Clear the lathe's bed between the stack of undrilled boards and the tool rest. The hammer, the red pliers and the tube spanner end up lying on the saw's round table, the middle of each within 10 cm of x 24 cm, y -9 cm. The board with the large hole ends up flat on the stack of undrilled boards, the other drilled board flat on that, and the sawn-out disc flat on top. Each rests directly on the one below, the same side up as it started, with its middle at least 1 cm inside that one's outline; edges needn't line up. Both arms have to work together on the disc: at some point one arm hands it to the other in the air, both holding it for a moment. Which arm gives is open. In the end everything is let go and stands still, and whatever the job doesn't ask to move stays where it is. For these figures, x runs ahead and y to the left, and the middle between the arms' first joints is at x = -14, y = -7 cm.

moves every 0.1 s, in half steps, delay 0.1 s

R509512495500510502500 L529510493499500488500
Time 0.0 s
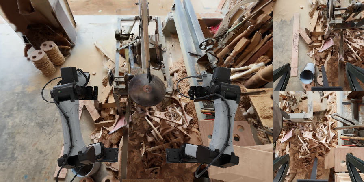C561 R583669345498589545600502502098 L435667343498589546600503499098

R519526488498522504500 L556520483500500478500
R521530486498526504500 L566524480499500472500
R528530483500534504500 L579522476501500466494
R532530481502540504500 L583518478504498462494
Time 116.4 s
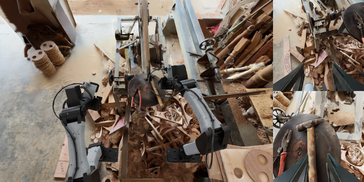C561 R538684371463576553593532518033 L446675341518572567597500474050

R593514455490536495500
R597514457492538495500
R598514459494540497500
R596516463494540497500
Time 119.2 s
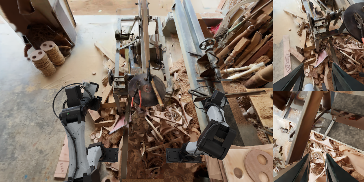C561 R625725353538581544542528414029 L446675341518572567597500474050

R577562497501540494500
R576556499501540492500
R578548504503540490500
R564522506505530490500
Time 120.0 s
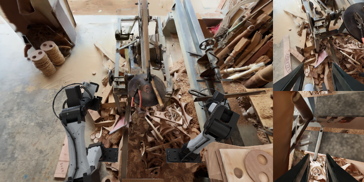C561 R641742355549581531517527405029 L446675341518572567597500474050

R537518490499520494500
R535512491499518494500
R537516494499518494500
R533518491496516496500
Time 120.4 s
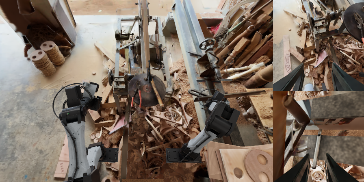C561 R644745356552581528510527404029 L446675341518572567597500474050

R531518489496516496500
R529516489496516496500
R529516489496516496500
R527514489496514496500
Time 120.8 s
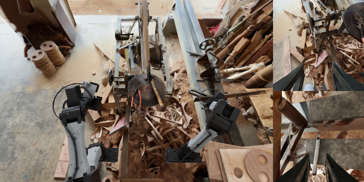C561 R646747356553581526506527404029 L446675341518572567597500474050

R523510486496510496500
R519506486496508496500
R517506486496508496500
R515506487496508496500
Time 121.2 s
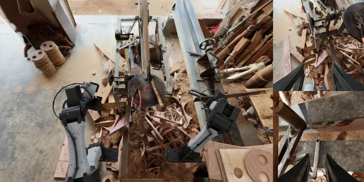C561 R648748356554580525504527404029 L446675341518572567597500474050

R513506485494508495500
R511506487496506498500
R509502493
R504500496
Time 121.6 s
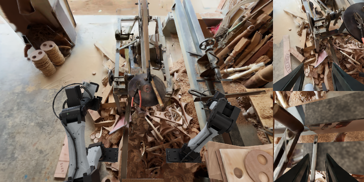C561 R649749355555580523502526403029 L446675341518572567597500474050

hold
hold
hold
R471512507506498501500
R443524512512496501500
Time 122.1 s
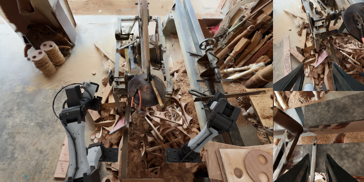C561 R650748355556580522501526404029 L446675341518572567597500474050

R443526509510496501500
R428528513514494501500
R432522519520496500500
R436520516518498500500
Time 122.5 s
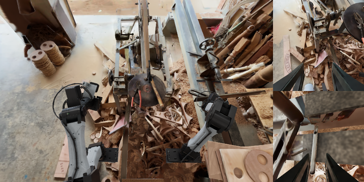C561 R641753356555579527503531405029 L446675341518572567597500474050

R444526521518498500500
R460528522518498500500
R466534519514498499500
R471526511510498499500
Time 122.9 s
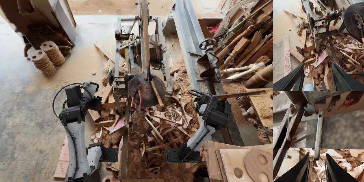C561 R633757359554577534504538408029 L446675341518572567597500474050

R487518513508500499500
R499514510506500499500
R505516507
R505516509
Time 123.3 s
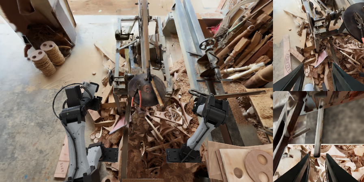C561 R631761361554576536504541409029 L446675341518572567597500474050

R507510513
R509510513
R509510511
R507510507
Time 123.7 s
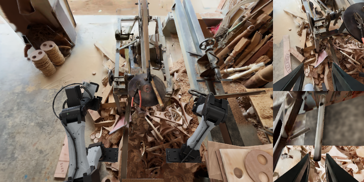C561 R632763362555575537504541409029 L446675341518572567597500474050

R504506502
hold
hold
hold
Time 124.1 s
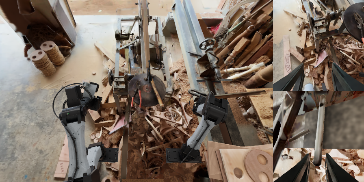C561 R633764363555575537504542409029 L446675341518572567597500474050

hold
hold
R496502500
R494502499
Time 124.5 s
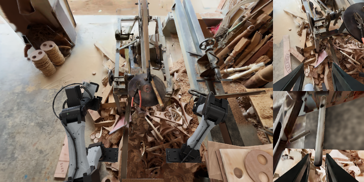C561 R633764363555574537504542409029 L446675341518572567597500474050

R494502499
R496502498
R496502498
R496502498
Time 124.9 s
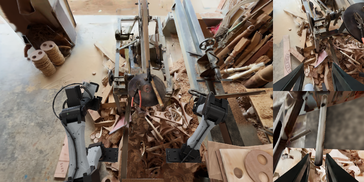C561 R633764363555575538505542409029 L446675341518572567597500474050

R498502498
R498502498500500502472
R498502498500500500472
R498502498500500500487
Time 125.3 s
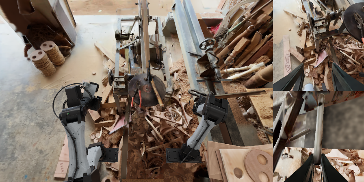C561 R633764363554575538505542409013 L446675341518572567597500474050

R500500498500500500489
R500500498500500500489
R500500498500500500489
R499482492
R497464486
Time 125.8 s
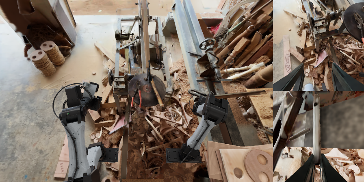C561 R633764363554575538505542410012 L446675341518572567597500474050

R494448479
R494432481
R495424487
R491428485
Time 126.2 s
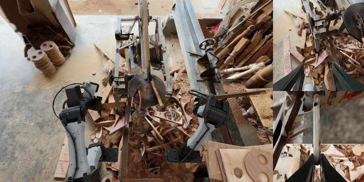C561 R631759359554576537505541409012 L446675341518572567597500474050

R488436481
R486440477
R489456485
R495470493
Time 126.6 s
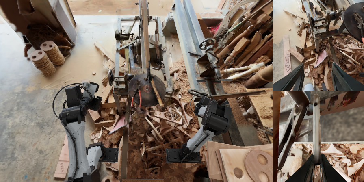C561 R629751356554575538505542409012 L446675341518572567597500474050

R498484500
R498486502
R500484504
R501484506
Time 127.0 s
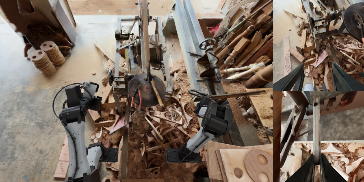C561 R629750355553576537505541409012 L446675341518572567597500474050

R503484506
R503484506
R504488504
R502494504
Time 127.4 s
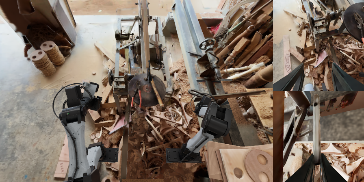C561 R629748355554575538505542409012 L446675341518572567597500474050

hold
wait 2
R496480498500496500490
R491460493500490500490
R487442491500484500490
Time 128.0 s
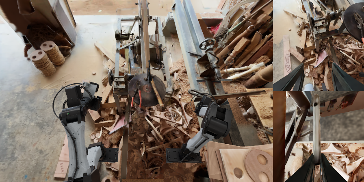C561 R629747355554575538505542409012 L446675341518572567597500474050

R481438488500480500490
R476450482494478501490
R472460473489476505490
R471460471489474505490
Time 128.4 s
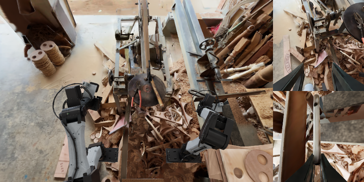C561 R627733355553572545514545412012 L446675341518572567597500474050

R470456473489474505490
R464450478491472505490
R458448480491470505490
R449440487493466505490
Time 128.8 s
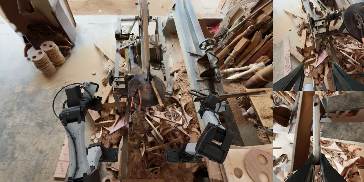C561 R623724351548573549523544413012 L446675341518572567597500474050

R440430492496464504490
R420424498496458504490
R400424498494454503490
R387432501494452503490
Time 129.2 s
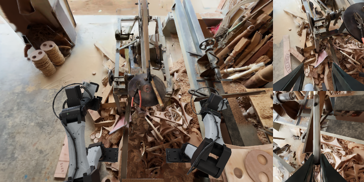C561 R615712349540573556536544418012 L446675341518572567597500474050

R386442499493456505490
R394456498491462505490
R404464499492466503490
R434476500494476503490
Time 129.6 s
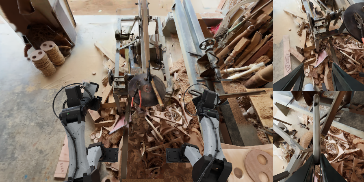C561 R597701350526573563553543427012 L446675341518572567597500474050

R440476500496480504490
R436472502498480502490
R419462506500476502490
R419456508502478502490
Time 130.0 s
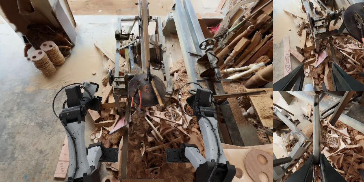C561 R586698350517576563563541434012 L446675341518572567597500474050

R423456509502480502490
R427460507502482500490
R425466505500482500490
R423470505498482500490
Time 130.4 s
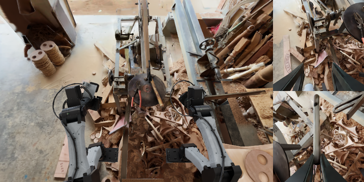C561 R571691351507575566572542445012 L446675341518572567597500474050

R424474501498482502490
R424478499498482502490
R424482495500482502490
R422486492500482500490
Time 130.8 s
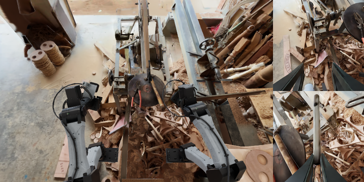C561 R558687350497575566579542455012 L446675341518572567597500474050

R421490488500482500490
R421492486500482500490
R425498483500482500490
R426500481500482500490
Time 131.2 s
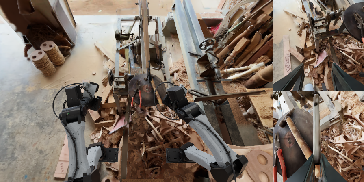C561 R544686346488575565585542467012 L446675341518572567597500474050

R426506477500482500490
R426510475500482502490
R424512475502484502490
R428514477502486502490
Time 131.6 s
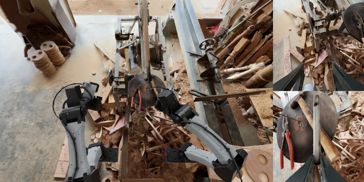C561 R532687340479576562589541479012 L446675341518572567597500474050

R443516486502490500490
R459528506
R470534519502500500490
R474538524
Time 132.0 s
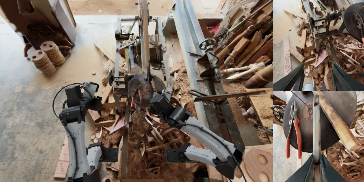C561 R523689337475575561590541486012 L446675341518572567597500474050

R472534519
R474526520502500504490
R476520516
R478520516502498502490
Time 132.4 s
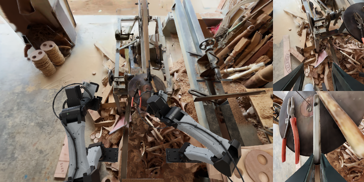C561 R521694338475576560590541486012 L446675341518572567597500474050

R479522514
R479524514
R481524512
R483518508
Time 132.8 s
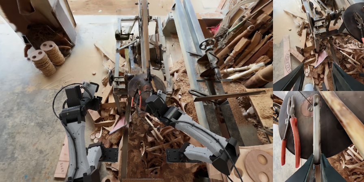C561 R519695340475575561590541486012 L446675341518572567597500474050

R485514507
R487512505
R489512505
R490514503
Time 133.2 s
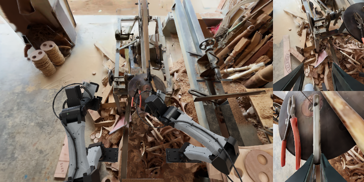C561 R518696340474575561590542486012 L446675341518572567597500474050

R492514503
R492512503
R496506502
R498504500
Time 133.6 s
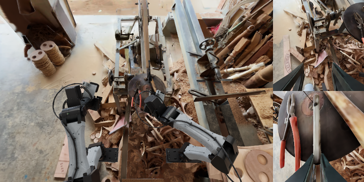C561 R517697341474575561590542487012 L446675341518572567597500474050

R500504498
R500504498
R500504498
R500504498
hold
R500504498
R502504498
hold
R502504498
R502502498500500500514
R502504498498500500513
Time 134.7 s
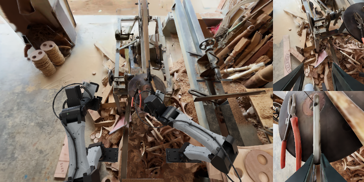C561 R517697341474575561590542487013 L446675341518572567597500474050

R502504498498500500511
R507508495
R507508495
R507508495
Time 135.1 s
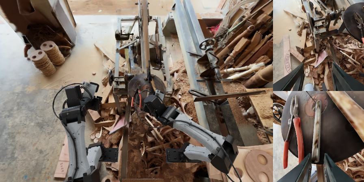C561 R516696342472574562589544488024 L446675341518572567597500474050

R514478477
R522446460
R535418433
R542396416
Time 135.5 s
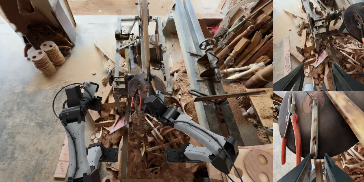C561 R518695338474577559591540487024 L446675341518572567597500474050

R532410443508504505500
R527438474508506505500
R516470500506508503500
R505476507506506503500
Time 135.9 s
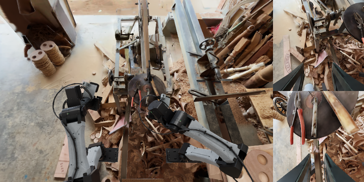C561 R522686328473577557591540489024 L446675341518572567597500474050

R499472510509506507500
R497468514511506507500
R495470514509504509500
R493472511509502507500
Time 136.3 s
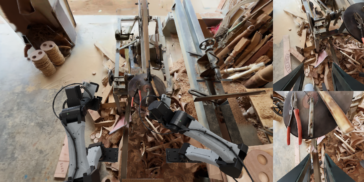C561 R523686328475578558591539487024 L446675341518572567597500474050

R493482507505502507500
R496488504504500504500
R496494502
R498496502
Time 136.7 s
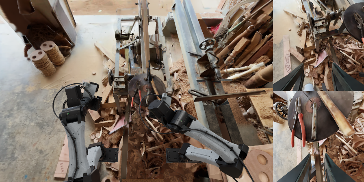C561 R523684329474576560590541487024 L446675341518572567597500474050

hold
hold
hold
hold
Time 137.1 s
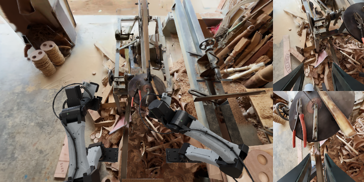C561 R522683329474575561590542487024 L446675341518572567597500474050

hold
hold
hold
hold
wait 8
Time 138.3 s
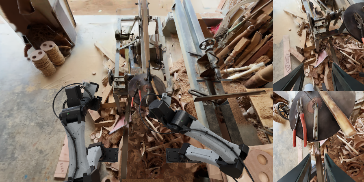C561 R522683329473575560590542488024 L446675341518572567597500474050

hold
hold
hold
hold
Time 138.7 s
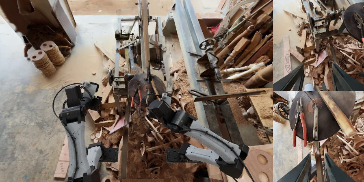C561 R522683329473575560590542488024 L446675341518572567597500474050

done
